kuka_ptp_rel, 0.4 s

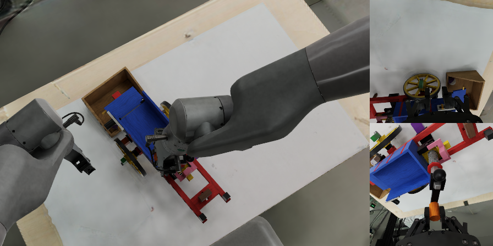R joints 121 21 -126 -106 -65 -44 4, 381 11 236, 16 25 -95, -93 35 -6, 17. L joints -107 25 126 -80 125 -44 50, 476 147 190, 2 -7 -100, 99 17 1, 21. Camera 189 64 1038, 27 -16 -95, -51 -86 0

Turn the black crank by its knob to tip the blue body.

R: PTP_REL {A1 -0.11, A2 1.65, A3 -1.20, A4 2.51, A5 -5.08, A6 -0.81, A7 -5.41}
R: GRIP(4.8)
L: GRIP(20.3)
